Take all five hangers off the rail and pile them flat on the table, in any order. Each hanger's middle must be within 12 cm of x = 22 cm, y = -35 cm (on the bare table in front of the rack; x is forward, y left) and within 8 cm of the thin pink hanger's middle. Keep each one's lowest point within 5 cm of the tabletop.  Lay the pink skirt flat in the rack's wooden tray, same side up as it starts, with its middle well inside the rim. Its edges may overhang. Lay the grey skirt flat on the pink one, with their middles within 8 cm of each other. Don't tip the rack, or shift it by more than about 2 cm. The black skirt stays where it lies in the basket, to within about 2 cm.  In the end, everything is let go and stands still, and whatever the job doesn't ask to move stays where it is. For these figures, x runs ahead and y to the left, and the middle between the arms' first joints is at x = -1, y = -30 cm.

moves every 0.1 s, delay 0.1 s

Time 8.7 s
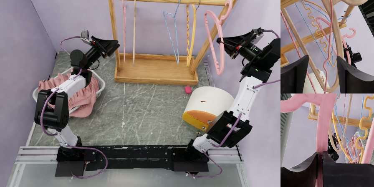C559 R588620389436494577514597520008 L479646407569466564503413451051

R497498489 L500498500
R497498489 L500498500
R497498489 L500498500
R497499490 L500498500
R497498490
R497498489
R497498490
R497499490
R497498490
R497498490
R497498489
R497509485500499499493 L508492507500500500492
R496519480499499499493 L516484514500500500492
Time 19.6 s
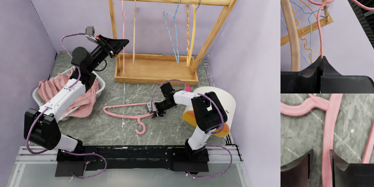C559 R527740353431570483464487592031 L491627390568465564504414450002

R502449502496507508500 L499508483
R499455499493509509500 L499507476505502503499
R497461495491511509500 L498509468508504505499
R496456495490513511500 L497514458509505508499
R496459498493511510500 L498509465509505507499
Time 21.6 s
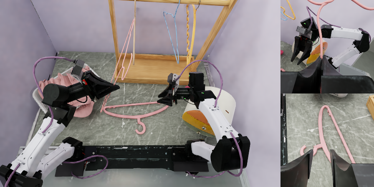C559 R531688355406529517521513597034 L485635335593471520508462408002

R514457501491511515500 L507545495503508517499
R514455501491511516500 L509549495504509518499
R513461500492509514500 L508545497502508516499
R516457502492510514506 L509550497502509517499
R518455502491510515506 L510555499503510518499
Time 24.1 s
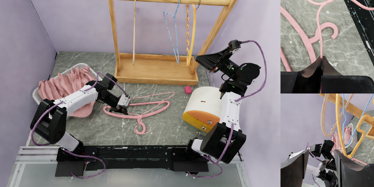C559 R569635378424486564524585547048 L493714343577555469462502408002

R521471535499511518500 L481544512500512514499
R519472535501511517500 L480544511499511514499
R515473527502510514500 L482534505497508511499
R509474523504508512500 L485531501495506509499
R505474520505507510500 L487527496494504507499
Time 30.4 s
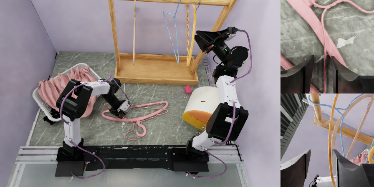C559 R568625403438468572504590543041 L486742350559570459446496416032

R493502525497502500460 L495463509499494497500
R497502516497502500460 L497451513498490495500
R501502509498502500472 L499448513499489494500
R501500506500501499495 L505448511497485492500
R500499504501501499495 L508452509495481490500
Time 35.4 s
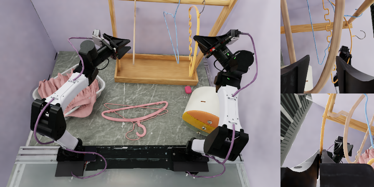C559 R562616387439470573504591541005 L493643402570490570504402482048

L494476504510493495500
L494476504510493495500
L494476504510493496500
L494476504510493496500
L494476504510493496500
L494476504510493496500
L494476504510493496500
L495477503510494496500
L496480502509495496500
L497484500507497497500
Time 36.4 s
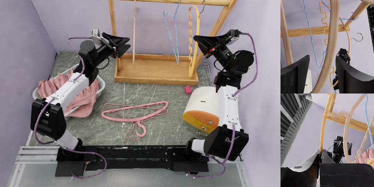C559 R562616387439470573504591541005 L492641403568486572503402479048

L497488500505498498500
L498490499504498499500
L498491499504499499500
L498491499504499499500
L499491499504499499500
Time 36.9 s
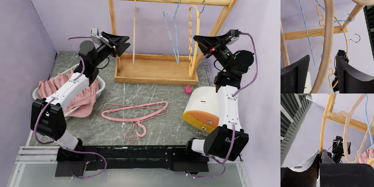C559 R562616387439470573504591541005 L492639403566484573502403477048

L499491499504499499500
L498491499504499499500
L499491499504499499500
L499491499504499499500
L498491499504499499500
L499491499504499499500
L499491499504499499500
R501510496499501499495 L506486508504499499500
R503520491498501498495 L514481516504499499500
R505533494497502495495 L517479521504499499500
R506537498498502492495 L516482519503499500500
R505540504498501489495 L512488517
R503530504499501491495 L507491512
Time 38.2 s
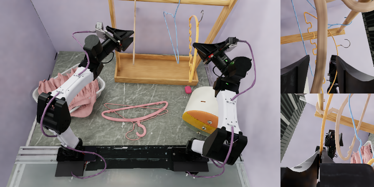C559 R564627386440476576507593535005 L498635409567481572500403474048

R503532509498500490495 L507492512
R503536513497501489495 L508494512
R505544518495501488495 L510492514
R505540517495501491495 L508494511
R504542519494500491495 L504495506501498501460
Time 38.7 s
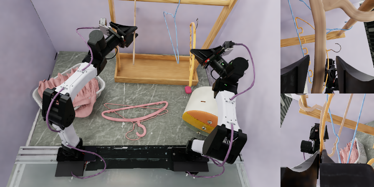C559 R565638389439485578518593532005 L501633414567481572500403475048

R503543519495500489495 L500496502501498501460
R502546521495500487495 L499494501502498500463
R502537517496500490495 L499493501502498500491
R499537517496499489495 L499496501502498501493
R496537518497498488495 L498497502501498501494
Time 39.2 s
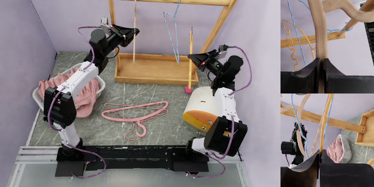C559 R568653396439498579527593524005 L502633414566481572500403474007

R493542521497498486495 L498498502501498501494
R495532518498498488495 L498497502
R492530517500498487495 L498498502
R490527517501497485495 L498498502
R486532519502495483495 L498498502
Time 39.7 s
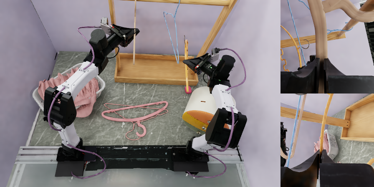C559 R566668401438511578537591517005 L502633414566481572501403474007

R488525516501496486495 L498498502
R486528513501494485495 L498491500
R483529512502493484495 L498484498
R480530513503491483495 L499479497
R475535509504489482495 L499476490
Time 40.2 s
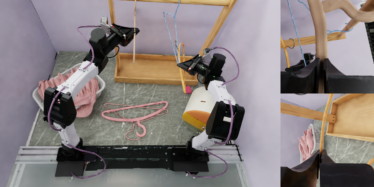C559 R561680405436523573550585518005 L502632415566482573502403475007

R474537505504487481495 L499474483
R477528503505488483495 L499477481
R476527498506485483495 L497473468503500499494
R475527495507483483495 L495467456505500498494
R481520496507486487495 L494468458506500498494
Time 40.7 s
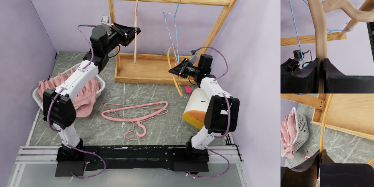C559 R552694405431535564562574526005 L504630412566486574503402479007

R480520492507485488495 L494474453506500498494
R481520489508483488495 L494484454505499499494
R483518489507484489495 L495495462
R480523482507481489495 L496494465
R478525477507479489495 L495492470503499499494
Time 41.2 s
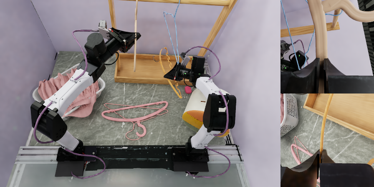C559 R545702401427542554566562541005 L504625396566483573502403476007

R477526471508476488495 L494494479503499499494
R476528465508473488495 L495494486
R479527461508472489495 L495494492503499500494
R481524459508471491495 L496495494
R483521457508470492495 L496495493
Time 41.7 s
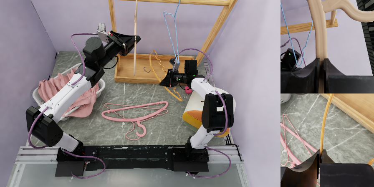C559 R539711392423550540563547562005 L503624392566483573502403476007

R483516456509470493495 L496494493
R484513455509469494495 L496494493
R486510453509469495495 L496494492503500499494
R488506454510469496495 L497493492503501499494
R489503453510469497495 L496493492503500499494
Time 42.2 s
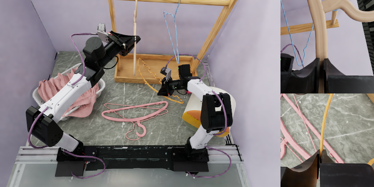C559 R536719379421558520546534582005 L503625392565484574503403476007

R490501453510469498495 L496492492503501499494
R490500454510469499495 L496492492503501499494
R491501454509469499495 L496492492503501499494
R492501455509469500495 L496493492503500499494
R493502456508470500495 L496492492503500499494
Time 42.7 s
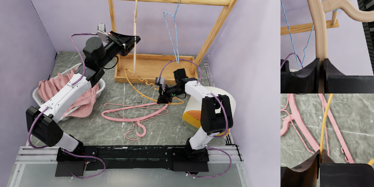C559 R534722366423564501518520596005 L503625392565484574503403476007

R494503457508470500495 L496493493503500499494
R495505458508470500495 L497493493503501499494
R495507459508471499495 L497494494503501499494
R496513460509471499495 L497494494503501499494
R497518462508472499495 L497494494
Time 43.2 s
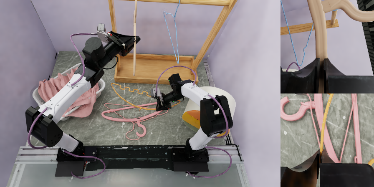C559 R532726354428567483485509598005 L503624391565483574503403476007

R498513472506479500495 L497494494
R499514479504484500495 L497493494503500499494
R499515485502488500495 L497493494503500499494
R498518485501490500495 L497493494503500499494
R497518487500492500495 L497493494503500499494
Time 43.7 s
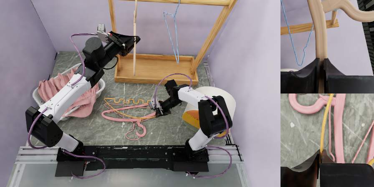C559 R532732347434570474464501593005 L503625391565483574503403476007

R497517488499493501495 L497493494503501499494
R497513491499494501495 L498493494503501499494
R497511492498495501495 L498494495
R497511492498496501495 L498494496
R497512491497497501495 L498494496
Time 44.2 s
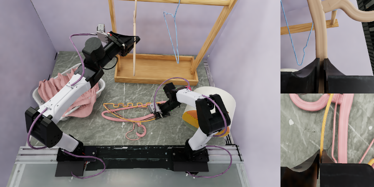C559 R532736346436572473459498591005 L503624391565483574503403476007

R497512490496497501495 L498494496
R497509490496498501495 L498494496
R497505491496498501495 L498494496
R497503491496498501495 L498494496
R497501491496498501495 L498494496
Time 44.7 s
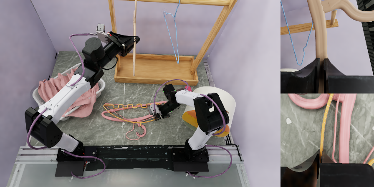C559 R532739345436572473458497591005 L502624391565483574502403475007

R497501491496498500495 L499495497
R497501491496498500495 L500498499
R497501490496498500495
R497501491496498501495 L501502501
R497501491495499501495 L501502501
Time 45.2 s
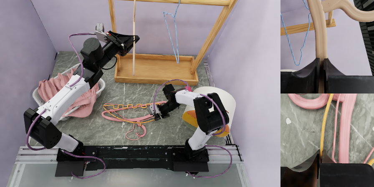C559 R532740345436572473458497591005 L502622390565481573501404473007

R497501491495499501495 L501502501
R498501491495499501495 L501502501
R498501491495499501495 L501502501
R498501490495499501495 L501502501
R498501490495499501495 L501502501
R497501490495498501495 L501502501
R498501490495499501495 L501502501
R498501490495499501527 L501502501
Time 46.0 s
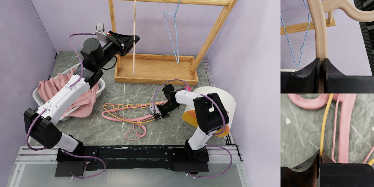C559 R532740345436572473458497591005 L502622390566480573501404473007

R498501490495499501527 L501502501
R498501490495499501524 L500502501
R498501490495499501500 L500502501
R498501490495499501500
R498500491495499501500
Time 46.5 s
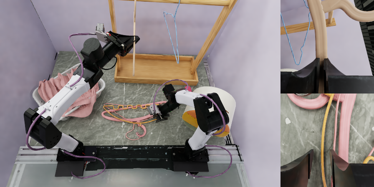C559 R532740345436572473458497591031 L502623390566481573501404473007

R498500491495499501500
R498500491496499501500
R498499491496499501500
R500488494495499501500 L500507492501500501494
R503476496495500502500 L499515484501501502494
R501462500494503504500 L499522479503503505494
R498450506495507506500 L498518474507506507494
R495442507495509509500 L498512473511508508494
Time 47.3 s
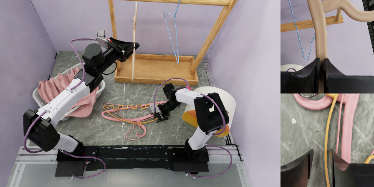C559 R533736345437571470458500591031 L502631387567486573506403475007

R494452502494508508500 L499505478511508506494
R490453499491511510500 L499508481511509508494
R486453498488514511500 L499511484512510510494
R484453500489515511500 L497513486511509510494
R481446505489517514500 L497518485512511512494
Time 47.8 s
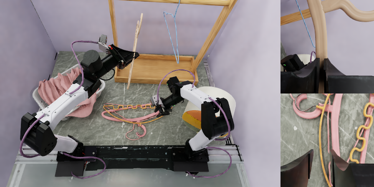C559 R531722348429566475467500595031 L502639381576487564513407466007

R481444506488519516500 L497521483514513514494
R484455505489516514500 L497514485512511511494
R486452506490517516500 L497518484513512512494
R487447509490518518500 L497522482514513513494
R491440511489520520500 L496531481515515516494
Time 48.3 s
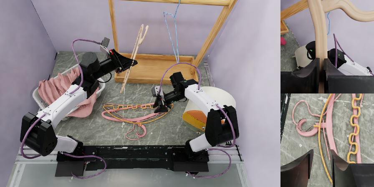C559 R527709349418555484486507599031 L501648378585492553521414453007

R494436511489521522500 L495536480516516517494
R499436510488520522505 L496537479516517517494
R502438509487519523505 L496540479515518518494
R502454505489513518500 L497531483511514514494
R505456505489511517500 L496534484509513513494
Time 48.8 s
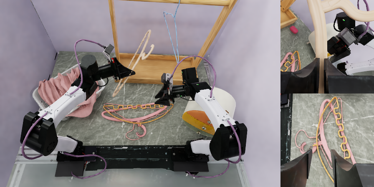C559 R528690354407535505511515598036 L500660372593500536525429434007

R507455505489511517500 L496539485508513514494
R507459504490509515500 L496537487506511513494
R512455505491510516506 L496539487506512513494
R513453506491510516506 L496542487506512513494
R513457506491509515505 L496542487504511513494
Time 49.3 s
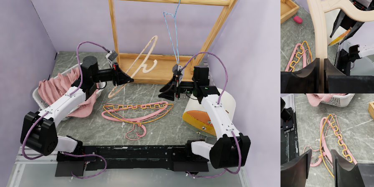C559 R532677358404521518524528593039 L499669367597508524524444421007

R516455507492509515500 L495544487504512513494
R517453507491508515500 L495543486505512513494
R517455507492508514500 L495542485505512513494
R519454509491508514507 L494543484504513513494
R520453510492508514507 L494544483504513513494
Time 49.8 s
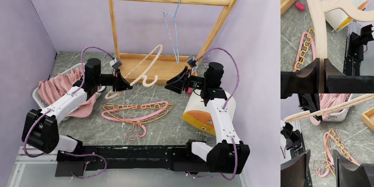C559 R539663362405508531532543585043 L498680364597519514521457412007

R521452511492508513505 L495543482504514512494
R523452514492508513500 L495542481504514512494
R524453516491508514500 L494541480504515512494
R524452519492508514500 L494540479504515512494
R524453523492508514500 L495539478504516512494
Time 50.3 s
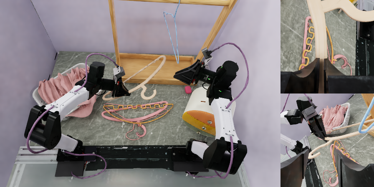C559 R548651368409498542533559574048 L495694362595532506516470406007

R524452525493507514500 L495537478504516511494
R523455525494507514500 L495534479504515510494
R523463530493507515500 L493533481505515511494
R522468535493507517500 L492534481506516512494
R520471536495508517500 L491531483504514511494
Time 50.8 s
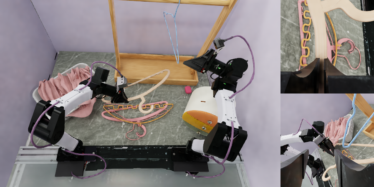C559 R557641377413490549527573563048 L493706357590543494502482402007

R517477541496508518500 L490531484504515512494
R514480542497508519500 L489529485505515512494
R512481541499508518500 L490526485505514511494
R505482540500507516500 L488532484506515512494
R497480536501506514500 L487536484505515512494
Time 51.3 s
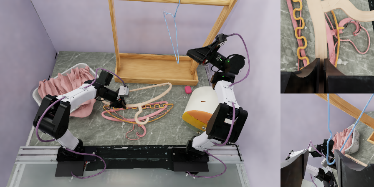C559 R563642393419482556516584551048 L490717354583554486488493401007

R493477529504505511500 L487536485503514512494
R495482521505505508500 L488536484500511510494
R498487515505505506500 L489533483498508508494
R500491511505505504500 L490530482496506507494
R499492509505504504500 L493526485496505506494
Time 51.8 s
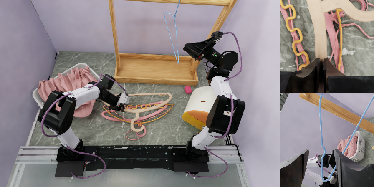C559 R560641400421476557509587549048 L487728353575563481475501403007

R499493508504504503500 L495521488496504504494
R499494508504504503500 L496517488496503504494
R500494507503504503500 L496513488495502503494
R501494507503504503500 L497513488494501503494
R502494507503504503500 L497513488494501503494
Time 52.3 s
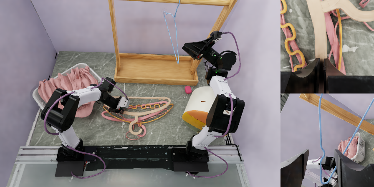C559 R559641401422475557509586550048 L486734353573566481472503404007

R502494507503504503500 L497515487493501503494
R502494507503504503500 L497515486493501503494
R502494506503504503500 L497512486493501503494
R502494506503504503500 L497509486493501503494
R501494506503504503500 L497506487493501503494
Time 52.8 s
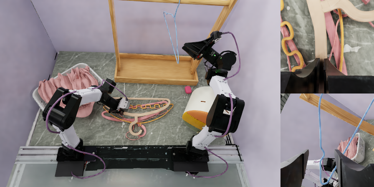C559 R560641401422475557509586550048 L486737353572566481471503404007

R501494506503504503500 L497506487493501503494
R501494506503504503500 L497506486492501503494
R502495506503504502500 L497505486492500503494
R502495506503503502500 L497505486492500502494
R502495506503503502500 L497505486492500502494
R502495506503503502500 L497505486492500503494
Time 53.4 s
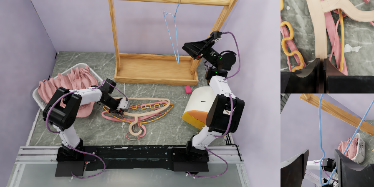C559 R559641402422474557509586550048 L486737353572566481471504404007

R502494505503503502500 L497505486492500503494
R501493505503503502500 L496504486492500503494
R501493504503503502500 L496504486492500503494
R501493504502503502500 L496504486492500503494
R492488511502503502494 L496505486492500503526
R483483519502503502494 L496505486492500503526
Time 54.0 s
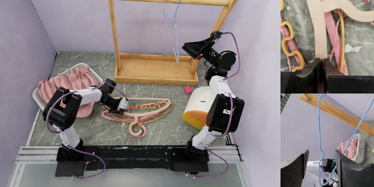C559 R560642402423474558509586550048 L486737353572566481471504404008

R476479525502503502492 L496505486492500503523
R476478528502504501500 L496504486492500503500
R480482528501505501500 L491494488492500503500
R482485528501505501500 L486483490493499503500
R489490522500505502460 L477473495495496503500
